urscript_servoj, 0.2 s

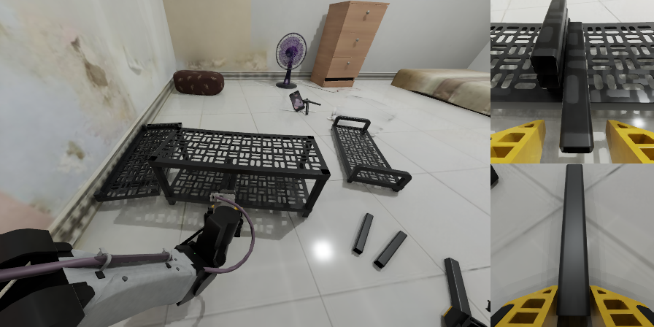R joints -95 103 30 21 -42 -41, 85 -558 15, 64 -51 -58, -63 -78 -1, 22. L joints -39 95 30 36 -29 -16, 358 34 95, 90 -10 -41, -11 -99 0, 46. Camera 59 -2 547, 76 -5 -65, -4 -100 3
servoj([-1.6587, 1.7986, 0.5219, 0.3650, -0.7402, -0.7112]) # right
rq_move(196) # right
servoj([-0.6833, 1.6548, 0.5321, 0.6207, -0.5071, -0.2715]) # left
rq_move(129) # left

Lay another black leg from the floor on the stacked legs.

servoj([-1.6346, 1.6547, 0.5328, 0.2178, -0.7177, -0.6913]) # right
rq_move(255) # right
servoj([-0.7467, 1.5202, 0.4621, 0.5438, -0.5656, -0.3021]) # left
